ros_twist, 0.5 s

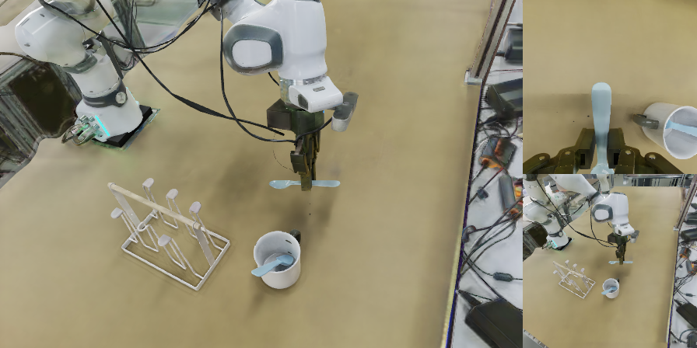R 673 -119 129, 12 -27 -96, 7 -96 28, 13. Camera 860 -600 750, -35 56 -75, 91 41 -12

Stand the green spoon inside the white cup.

twist: {linear: {x: 0.013, y: -0.101, z: 0.063}, angular: {x: -0.09, y: -0.37, z: -0.62}}
gripper: {position: 0.000}
